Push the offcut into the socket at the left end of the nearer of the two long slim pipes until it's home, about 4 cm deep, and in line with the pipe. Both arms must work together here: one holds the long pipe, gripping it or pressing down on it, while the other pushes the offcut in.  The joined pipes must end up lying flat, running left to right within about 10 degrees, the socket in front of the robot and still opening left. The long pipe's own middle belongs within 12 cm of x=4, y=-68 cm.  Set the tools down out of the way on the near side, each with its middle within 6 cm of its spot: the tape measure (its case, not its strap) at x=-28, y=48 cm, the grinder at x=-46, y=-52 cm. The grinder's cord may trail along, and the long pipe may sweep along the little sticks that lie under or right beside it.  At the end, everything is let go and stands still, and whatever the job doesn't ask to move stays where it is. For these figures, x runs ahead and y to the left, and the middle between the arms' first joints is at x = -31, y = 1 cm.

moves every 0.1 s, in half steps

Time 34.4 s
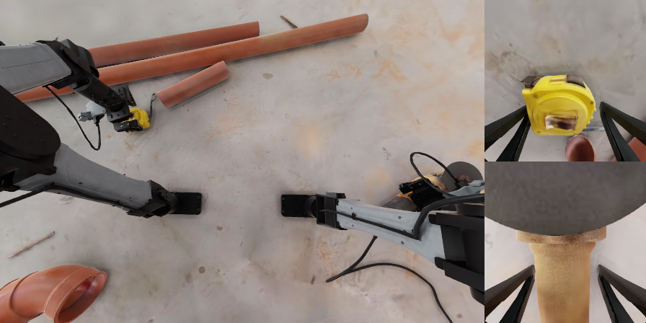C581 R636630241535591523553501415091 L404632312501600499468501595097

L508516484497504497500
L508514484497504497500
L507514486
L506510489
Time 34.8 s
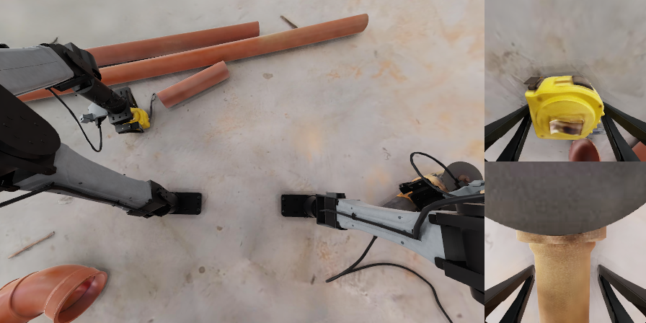C581 R636630241535591523553501415091 L404633311501600498469502595097

L504506494
L501502497
hold
R500500500500500500460 L500500500500500500460
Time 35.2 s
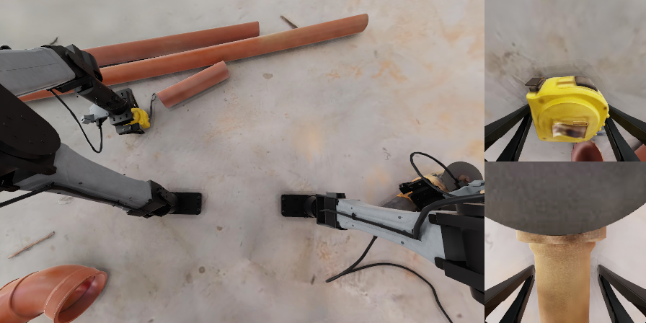C581 R636630241535591523553501415080 L405634311501600498470503595087

R500500500500500500460 L500500500500500500460
R500500500500500500460 L500500500499498498460
R501500497498500501460 L501500497499498498460
R501500497498500501460 L502500499499500498460
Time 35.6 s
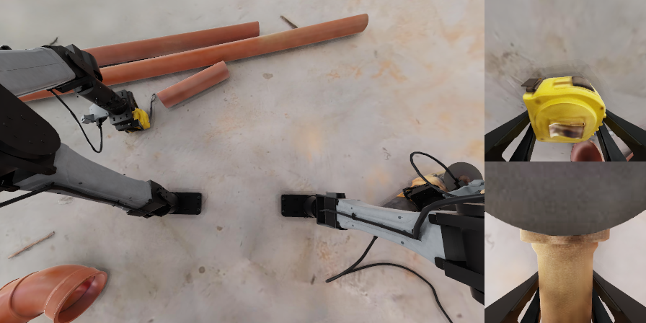C581 R636630242535591523553502415053 L405634311501600498470502595074

R501500497498500501460 L503500501500500500460
hold
hold
hold
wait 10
